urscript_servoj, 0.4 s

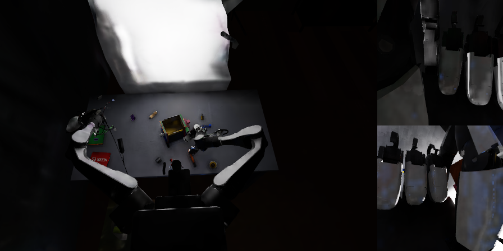R joints -37 -75 50 -76 -61 94, 385 -49 28, 28 84 -46, -75 49 45, 0, tips 40 85 66, 40 61 72, 24 76 9, 40 74 -4, 55 73 -17. L joints 41 -62 100 -140 -71 127, 434 550 69, 50 2 -87, -4 100 1, 21, tips 33 -94 72, 32 -47 74, 19 -71 12, 33 -72 -1, 47 -71 -13. Camera -169 -33 1194, 48 -3 -88, -4 -100 1
servoj([-0.6407, -1.3033, 0.8700, -1.3334, -1.0646, 1.6339]) # right
rq_move(255) # right
set_thumb([0.040, 0.085, 0.066]) # right
set_index([0.040, 0.061, 0.072]) # right
set_middle([0.024, 0.076, 0.009]) # right
set_ring([0.040, 0.074, -0.004]) # right
set_little([0.055, 0.073, -0.017]) # right
servoj([0.7212, -1.0746, 1.7513, -2.4442, -1.2372, 2.2183]) # left
rq_move(200) # left
set_thumb([0.033, -0.094, 0.072]) # left
set_index([0.032, -0.047, 0.074]) # left
set_middle([0.019, -0.071, 0.012]) # left
set_ring([0.033, -0.072, -0.001]) # left
set_little([0.047, -0.071, -0.013]) # left

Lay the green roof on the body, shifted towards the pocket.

servoj([-0.6663, -1.3056, 0.8690, -1.3164, -1.0785, 1.6134]) # right
servoj([0.7605, -1.0968, 1.7707, -2.4602, -1.2180, 2.1830]) # left
rq_move(183) # left
set_thumb([0.033, -0.094, 0.071]) # left
